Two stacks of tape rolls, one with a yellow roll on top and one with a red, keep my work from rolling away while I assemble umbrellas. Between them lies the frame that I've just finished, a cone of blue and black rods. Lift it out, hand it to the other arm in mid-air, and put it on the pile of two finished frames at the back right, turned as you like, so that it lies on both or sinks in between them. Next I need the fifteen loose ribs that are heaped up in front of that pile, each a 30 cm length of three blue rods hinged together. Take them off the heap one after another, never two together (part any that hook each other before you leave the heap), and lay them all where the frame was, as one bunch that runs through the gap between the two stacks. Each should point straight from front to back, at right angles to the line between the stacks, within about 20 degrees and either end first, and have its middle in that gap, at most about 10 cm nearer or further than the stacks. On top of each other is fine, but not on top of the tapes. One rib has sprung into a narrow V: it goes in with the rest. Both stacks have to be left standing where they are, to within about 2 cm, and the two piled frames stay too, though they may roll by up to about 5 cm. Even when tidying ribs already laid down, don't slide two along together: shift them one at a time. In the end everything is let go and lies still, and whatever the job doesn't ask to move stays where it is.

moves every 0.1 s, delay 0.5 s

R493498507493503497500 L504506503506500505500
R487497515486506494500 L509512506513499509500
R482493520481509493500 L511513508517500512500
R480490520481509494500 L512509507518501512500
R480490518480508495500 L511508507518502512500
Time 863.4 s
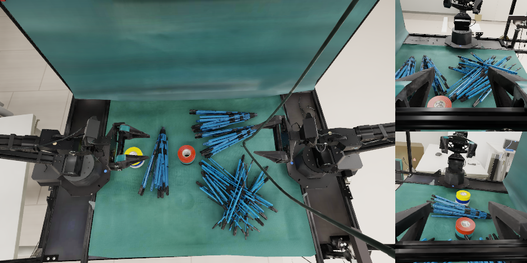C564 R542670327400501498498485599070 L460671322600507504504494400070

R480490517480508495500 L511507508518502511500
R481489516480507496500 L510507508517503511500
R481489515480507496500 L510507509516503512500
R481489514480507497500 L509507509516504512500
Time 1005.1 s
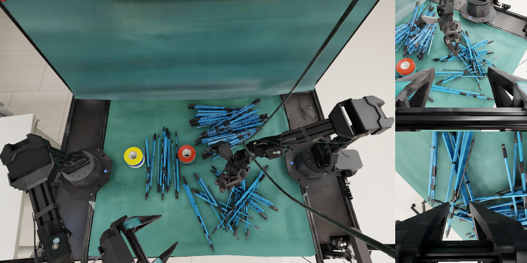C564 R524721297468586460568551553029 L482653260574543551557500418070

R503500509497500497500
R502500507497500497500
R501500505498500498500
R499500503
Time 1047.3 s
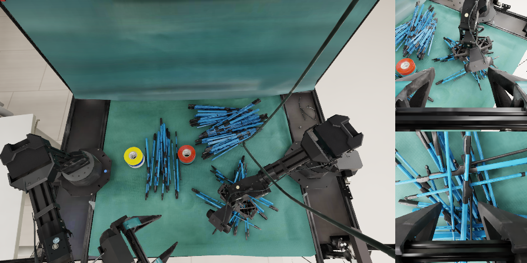C564 R540737286520598496426518565029 L482653260574543551557500418070

R500488500
R500476500499500500490
R497459499494501506490
R494447497489501511490
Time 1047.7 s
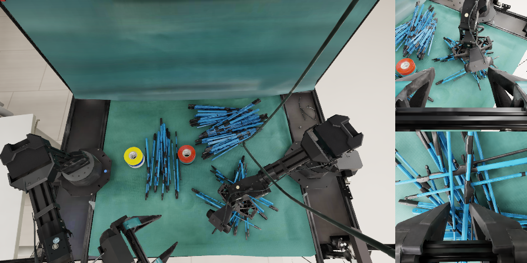C564 R540737286520598496426518565020 L482653260574543551557500418070

R493460499491501510490
R497481503496501505490
R498494502
R498497501
R498497501
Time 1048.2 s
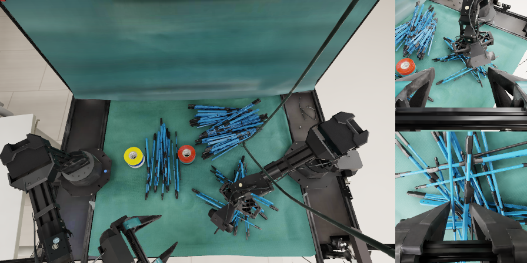C564 R540726285517598491425519563020 L482653260574543551557500418070

R498497502
R499497501
R499498501
hold
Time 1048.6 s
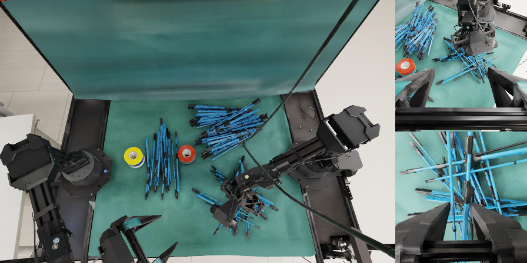C564 R540722285514598487424519563020 L482653260574543551557500418070

hold
hold
hold
R488498509501497501490
R475496518503494503490
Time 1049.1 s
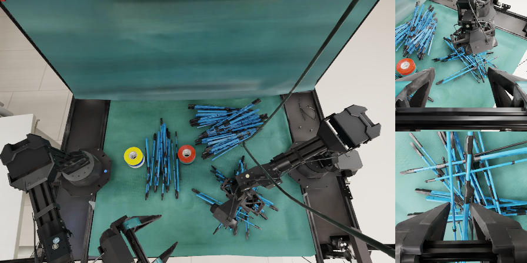C564 R539722285513598487424518563020 L482653260574543551557500418070

R465495524504493504490
R472498518504495503490
R473498517504494503490
R469498518504492504490
R464496522504492505490
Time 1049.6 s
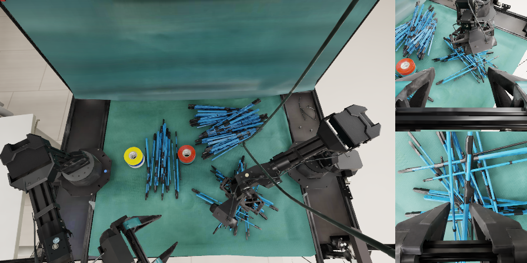C564 R536721288512599488422517560020 L482653260574543551557500418070

R472497518503495504490
R472497519503495504490
R468496519504493505490
R464496522504492505490
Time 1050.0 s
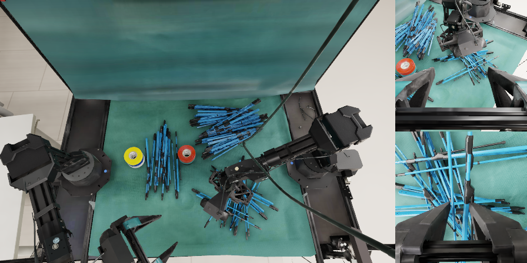C564 R526719294508599493416511553020 L482653260574543551557500418070

R472497518503494504490
R472497518503494504490
R468497520503493505490
R463496523503492506490
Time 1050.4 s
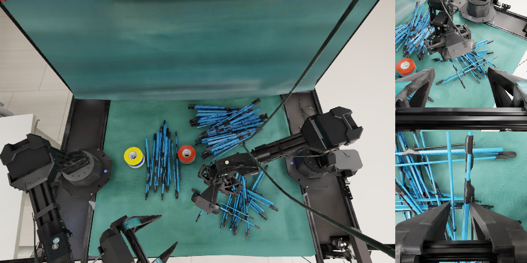C564 R516718301503600497411504546020 L482653260574543551557500418070

R472496518502495505490
R471497519502495505490
R467499520503493505490
R463498522503492506490
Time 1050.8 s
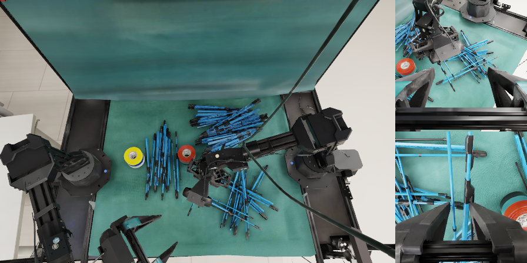C564 R506717308498600500407498538020 L482653260574543551557500418070

R472499518502495505490
R472500519502495505490
R468502520502493506490
R463503522502492507490
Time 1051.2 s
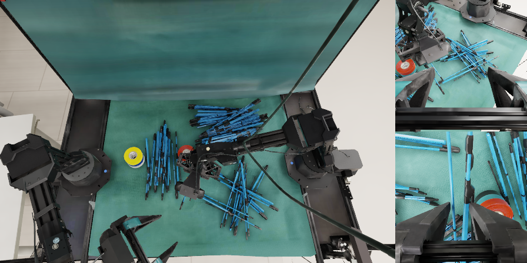C564 R496717315492600502405492529020 L482653260574543551557500418070

R472501518502494506490
R472504518502495506490
R468507519501493506490
R464509521501492507490
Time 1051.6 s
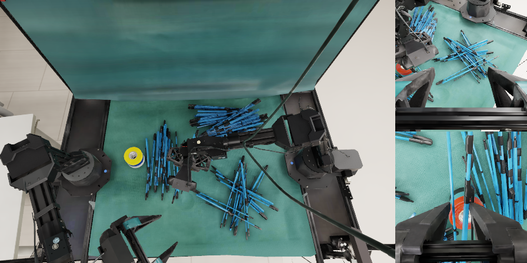C564 R485717321486599503403486520020 L482653260574543551557500418070

R473506517501495506490
R474507518501496506490
R470509517501494507490
R468512518501493507490
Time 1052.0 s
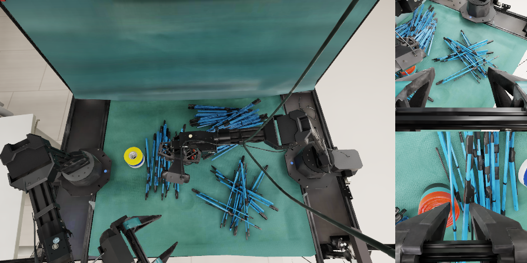C564 R475720328480598503403480511020 L482653260574543551557500418070

R475508515500495505490
R482510510500498504490
R487512506500499503490
R489513503500499503490
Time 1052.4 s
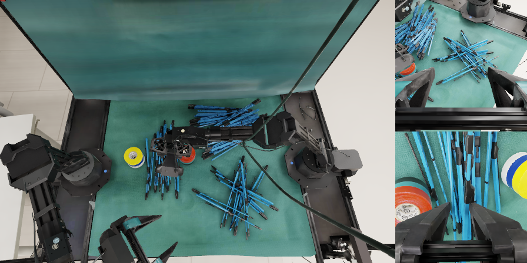C564 R466724334474597502403474503020 L482653260574543551557500418070

R491511501500498503490
R492507501500499503490
R493506501
R495505502
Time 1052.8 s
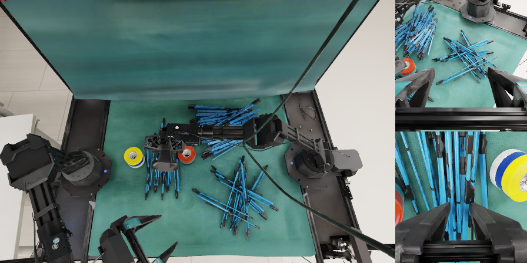C564 R459730339471596501404471498020 L482653260574543551557500418070

R494503502500499502490
R493502502
R493503502
R494500501
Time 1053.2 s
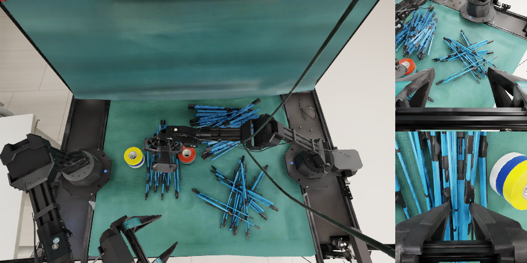C564 R458735339469595500405469497020 L482653260574543551557500418070

R496497500
R496495499
R496495499
R497496499
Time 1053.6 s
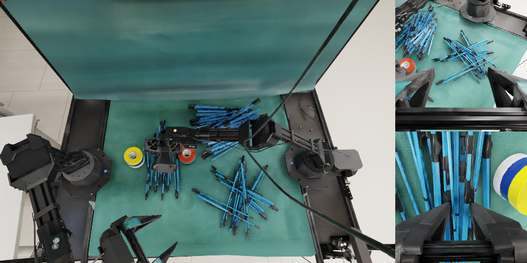C564 R457738340469595500405469496020 L482653260574543551557500418070

R497496499
R497496499
R498496500
R498497500
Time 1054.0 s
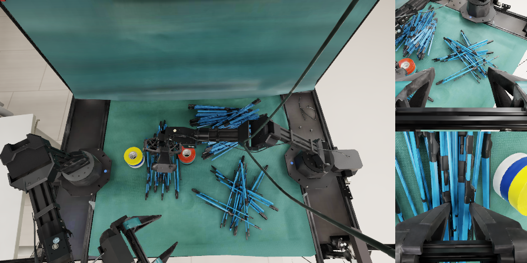C564 R456738340469595500405469496020 L482653260574543551557500418070

hold
hold
hold
hold
hold
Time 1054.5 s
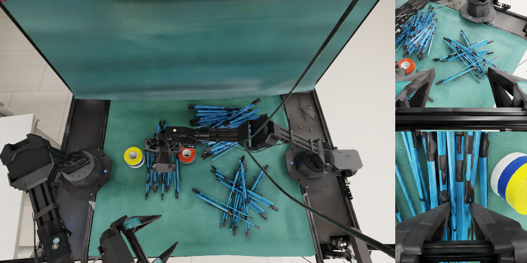C564 R456737340468595500406468496020 L482653260574543551557500418070

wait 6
R500500500500500501514
R501500501500500501514
R501501500500500500511
R502499500
R501498500
R500497500
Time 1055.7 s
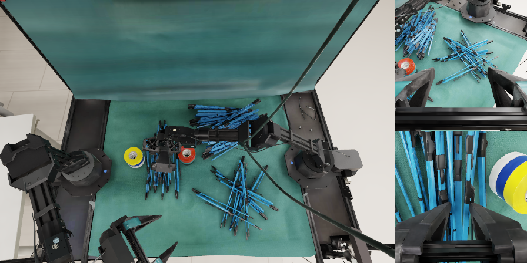C564 R455737340467594500406467496021 L482653260574543551557500418070

R500497500
R511478496500504499506
R521459493500508498506
R523462487501513498509
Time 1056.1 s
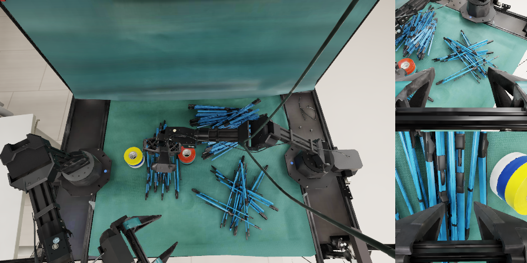C564 R456738340467595500406467496032 L482653260574543551557500418070

R522477480501516496507
R521494475500518495505
R521499475500519494500
R521498477500519494500
R522498479500519494500
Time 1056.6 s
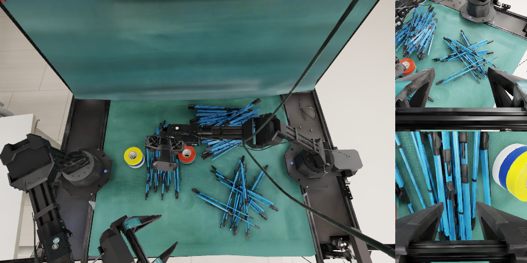C564 R461728341469595504405469507040 L482653260574543551557500418070

R522499480500519494500
R521499479499519495500
R521500478499519495500
R522499478499519495500
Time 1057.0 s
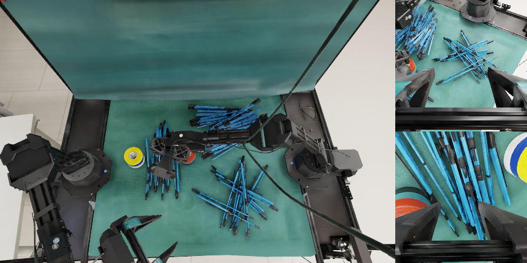C564 R469727333478597510408476531044 L482653260574543551557500418070

R522499478498519494500
R521499478497519495500
R521499479497520495500
R521500479497520495500
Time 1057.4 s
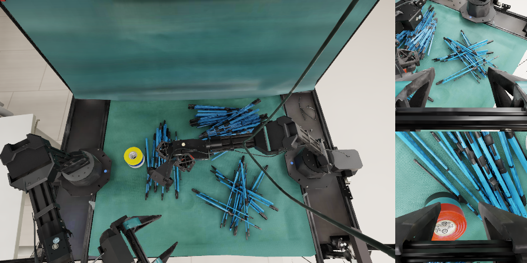C564 R477727328488598513419482555044 L482653260574543551557500418070

R522500478496520495500
R522500477496519496500
R521500477496519496500
R522500477495519497500
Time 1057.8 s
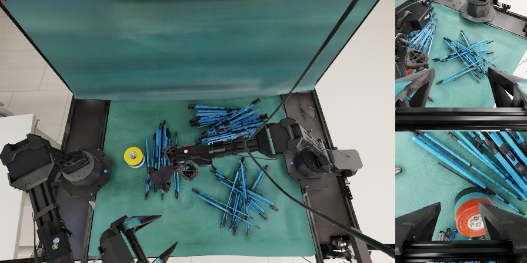C564 R485727322497599513436489576044 L482653260574543551557500418070

R522500478495519497500
R521500478495519497500
R521501478495519497500
R521501477495519498500
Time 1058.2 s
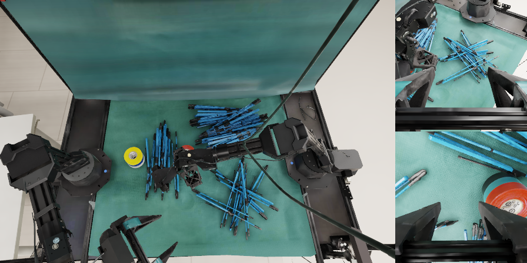C564 R493727315505600508459495591044 L482653260574543551557500418070

R521502477495520499500
R521502477494519499500
R521503478494519499500
R521503478494519499500
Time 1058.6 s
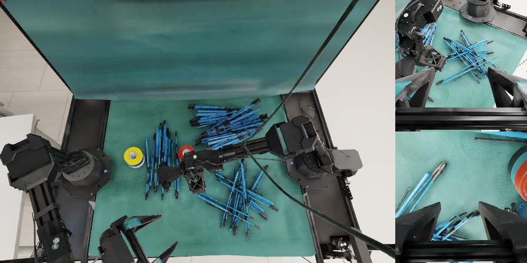C564 R501726309510599500485502599044 L482653260574543551557500418070

R514503485496512499500
R512503486497510499500
R513504487497511499500
R513504486497511500500
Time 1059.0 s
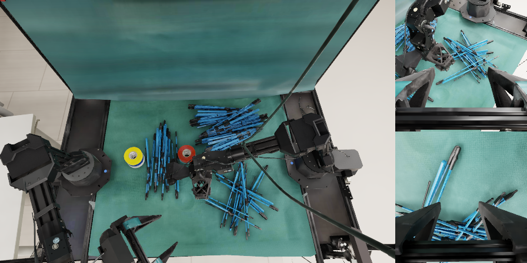C564 R508726302510599491512508599044 L482653260574543551557500418070

R509504489498506500500
R508505490498505499500
R508505491499505499500
R508505491499505499500
